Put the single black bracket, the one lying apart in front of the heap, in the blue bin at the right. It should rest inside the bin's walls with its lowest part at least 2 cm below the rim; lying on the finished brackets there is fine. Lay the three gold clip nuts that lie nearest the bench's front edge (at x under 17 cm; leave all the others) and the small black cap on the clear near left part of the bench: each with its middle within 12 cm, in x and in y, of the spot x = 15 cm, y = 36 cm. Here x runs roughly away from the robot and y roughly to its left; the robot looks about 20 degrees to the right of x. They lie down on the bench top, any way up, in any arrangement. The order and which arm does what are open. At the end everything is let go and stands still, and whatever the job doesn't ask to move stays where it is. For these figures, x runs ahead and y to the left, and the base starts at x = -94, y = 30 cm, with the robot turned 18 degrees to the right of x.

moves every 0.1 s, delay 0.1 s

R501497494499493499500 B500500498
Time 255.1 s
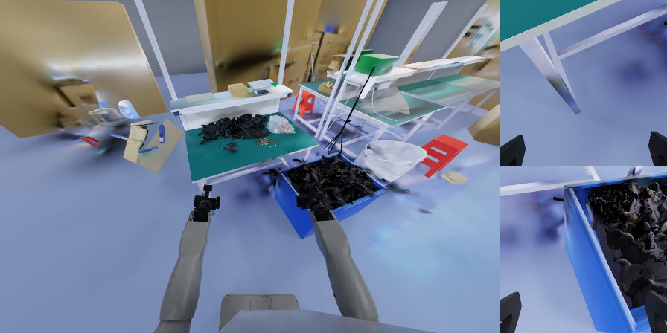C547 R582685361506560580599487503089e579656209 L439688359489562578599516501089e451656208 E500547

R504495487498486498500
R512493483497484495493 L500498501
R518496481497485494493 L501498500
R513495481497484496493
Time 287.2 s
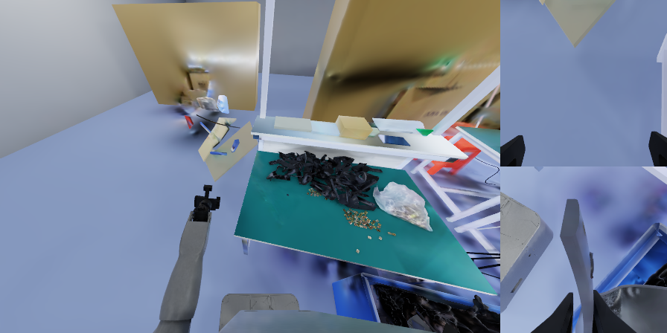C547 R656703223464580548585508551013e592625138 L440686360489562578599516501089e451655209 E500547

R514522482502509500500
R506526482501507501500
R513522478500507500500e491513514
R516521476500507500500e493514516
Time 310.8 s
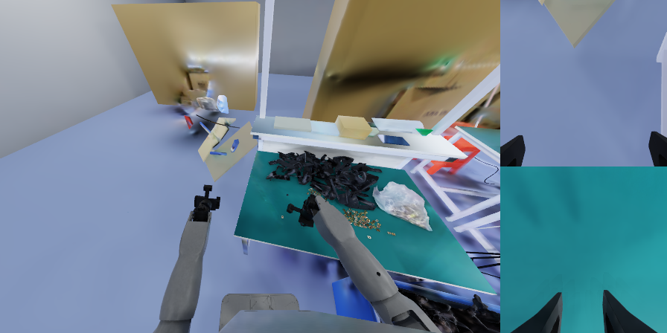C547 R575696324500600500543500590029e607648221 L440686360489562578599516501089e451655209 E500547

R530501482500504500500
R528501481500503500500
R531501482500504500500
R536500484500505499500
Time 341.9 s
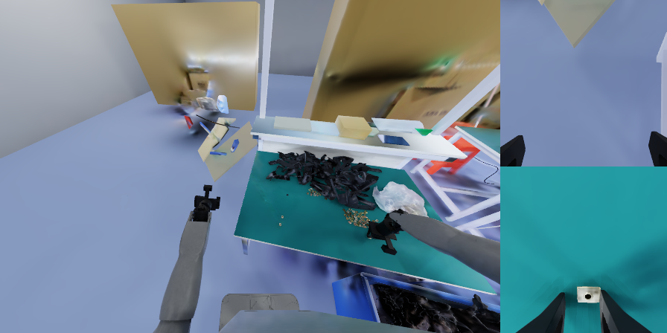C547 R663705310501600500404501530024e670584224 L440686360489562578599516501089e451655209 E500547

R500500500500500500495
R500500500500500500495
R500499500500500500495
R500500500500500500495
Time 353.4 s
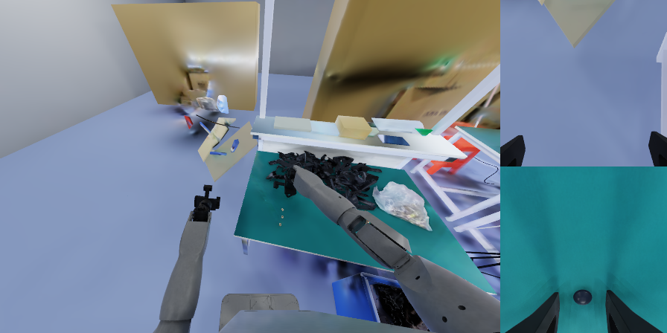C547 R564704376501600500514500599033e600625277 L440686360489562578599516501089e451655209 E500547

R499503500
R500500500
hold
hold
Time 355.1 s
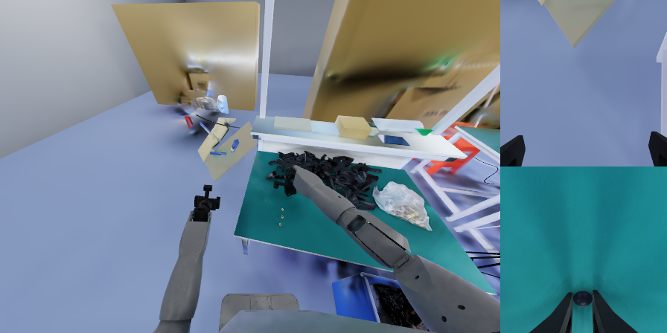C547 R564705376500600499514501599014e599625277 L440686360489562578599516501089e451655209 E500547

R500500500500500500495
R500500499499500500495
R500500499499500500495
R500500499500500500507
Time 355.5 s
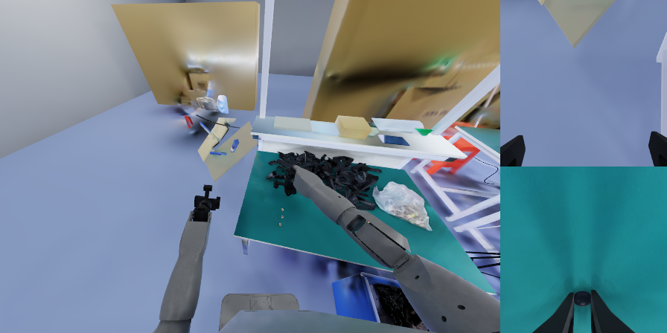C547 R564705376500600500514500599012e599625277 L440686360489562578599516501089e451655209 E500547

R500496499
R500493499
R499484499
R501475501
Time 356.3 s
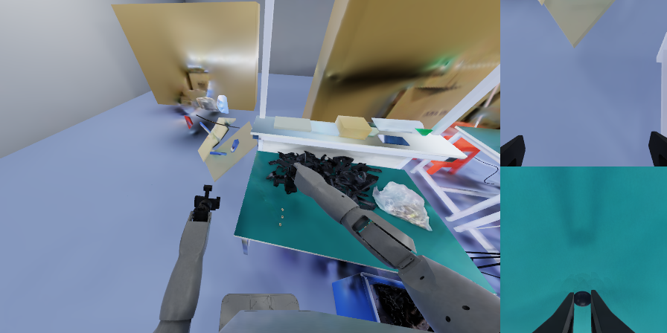C547 R563699376500600500513500599012e602624277 L440686360489562578599516501089e451655209 E500547

R500497501
R500497501
R500498500
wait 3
R494499492
R489499484
R485502477
R486507474
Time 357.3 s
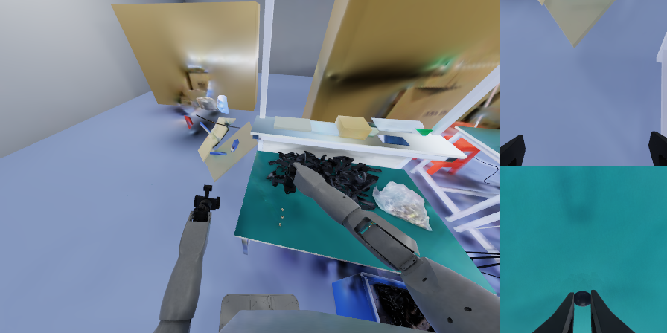C547 R560696373500600501514499599012e604625275 L440686360489562578599516501089e451655209 E500547

R491508479
R493507485
R495507488
R495506490
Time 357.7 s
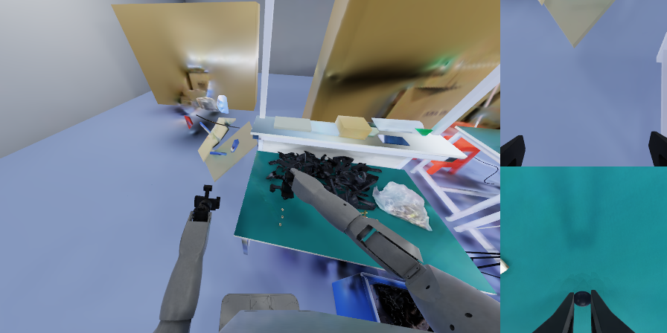C547 R556699366500600500514500599012e605628271 L440686360489562578599516501089e451655209 E500547

R495506491
R496506492
R497507494
R499508497e493507494
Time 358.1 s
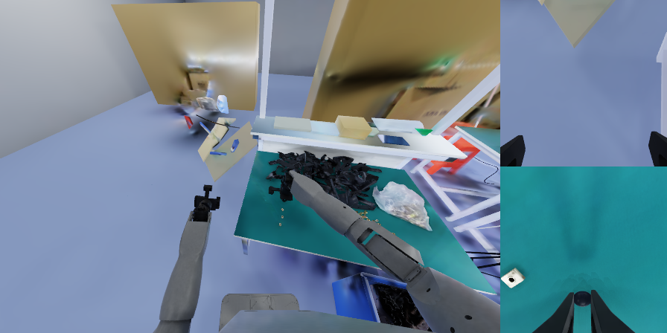C547 R554701363500600500514500599012e605629269 L440686360489562578599516501089e451655209 E500547

R499509498e492508494
R498510496
R494507496499500500519
R496503497500500500519
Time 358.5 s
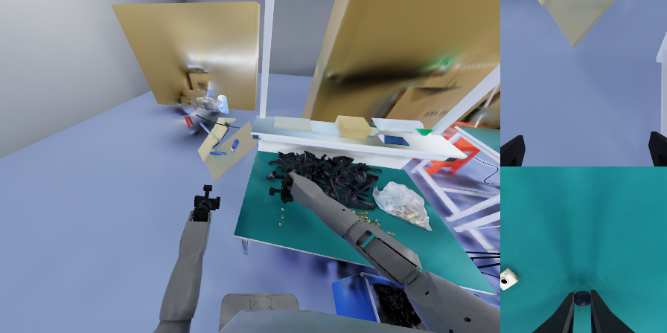C547 R555703362501600500514500599015e604631268 L440686360489562578599516501089e451655209 E500547

R498501499500500500511
R499501499
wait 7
R500491500
R499481500
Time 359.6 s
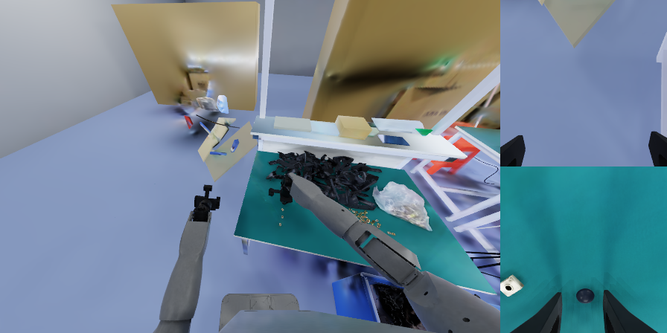C547 R554703362501600500514500599029e604631267 L440686360489562578599516501089e451655209 E500547

R500469494
R504462490
R508461480
R509464471
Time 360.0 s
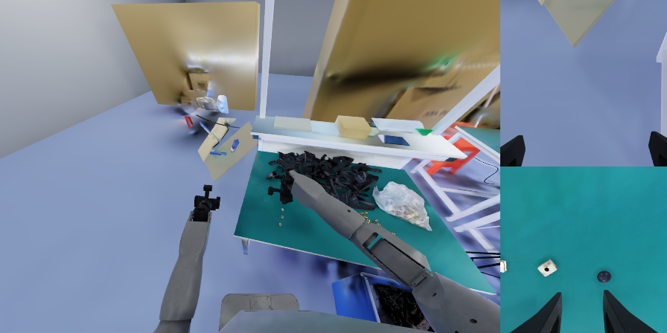C547 R552692357500600499514501599029e610629266 L440686360489562578599516501089e451655209 E500547

R508466465
R507471460
R506484475
R505495492
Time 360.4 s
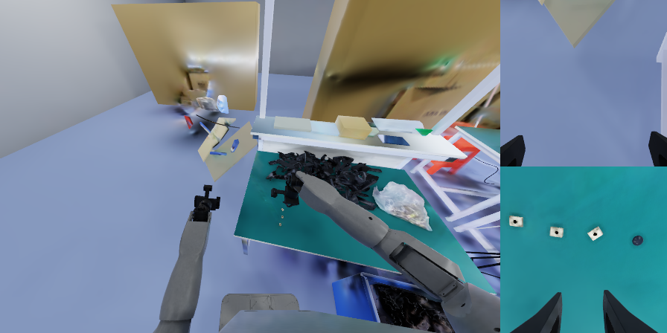C547 R554679344500600500514500599029e622626261 L440686360489562578599516501089e451655209 E500547

R504500501
hold
hold
hold
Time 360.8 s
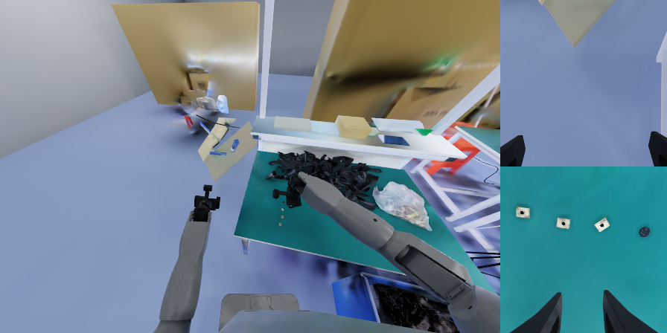C547 R556679343501600500515500599029e624625260 L440686360489562578599516501089e451655209 E500547

hold
hold
hold
hold
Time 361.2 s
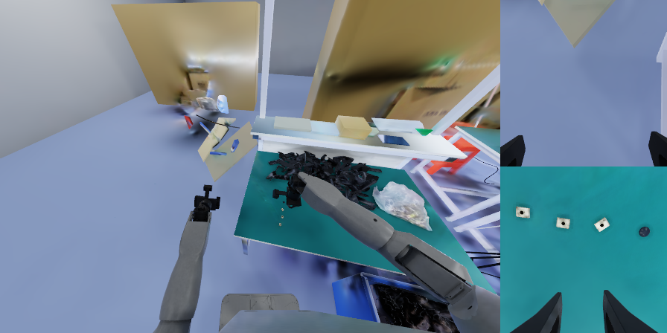C547 R556679343501600500515500599029e624625260 L440686360489562578599516501089e451655209 E500547

hold
hold
hold
hold
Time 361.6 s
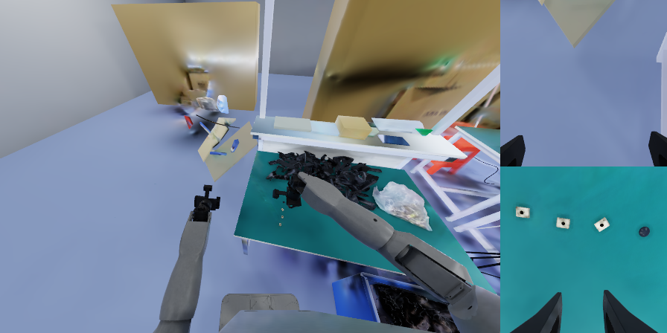C547 R556679343501600500515500599029e624625260 L440686360489562578599516501089e451655209 E500547

hold
hold
hold
hold
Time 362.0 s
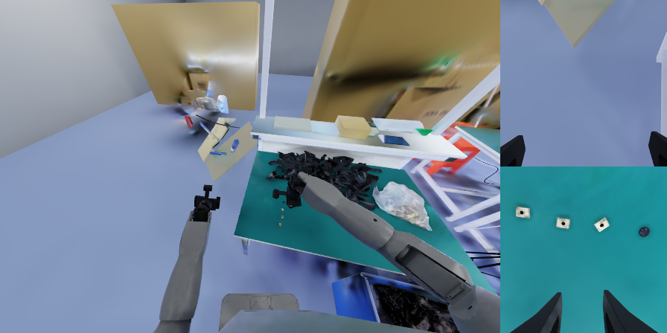C547 R556679343501600500515500599029e624625260 L440686360489562578599516501089e451655209 E500547

done
